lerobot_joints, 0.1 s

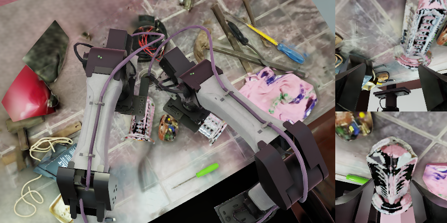R joints 9 96 67 -60 0 -16, 260 -198 80, 2 0 -100, 43 -90 1, 59. L joints -34 144 142 -91 -1 0, 360 -11 95, -3 3 -100, -56 -83 -1, 86. Camera 106 -20 985, 22 -12 -97, -46 -89 0
{"right_j1.pos": 9.5, "right_j2.pos": 96.0, "right_j3.pos": 66.9, "right_j4.pos": -59.7, "right_j5.pos": 0.2, "right_j6.pos": -15.9, "right_grip.pos": 67, "left_j1.pos": -34.3, "left_j2.pos": 143.9, "left_j3.pos": 142.0, "left_j4.pos": -90.7, "left_j5.pos": -0.6, "left_j6.pos": 0.2, "left_grip.pos": 99}

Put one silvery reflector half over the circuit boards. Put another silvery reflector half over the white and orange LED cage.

{"right_j1.pos": 13.8, "right_j2.pos": 96.4, "right_j3.pos": 68.3, "right_j4.pos": -62.1, "right_j5.pos": 0.1, "right_j6.pos": -36.0, "right_grip.pos": 50, "left_j1.pos": -28.9, "left_j2.pos": 140.3, "left_j3.pos": 141.4, "left_j4.pos": -91.7, "left_j5.pos": -0.3, "left_j6.pos": 6.4, "left_grip.pos": 100}
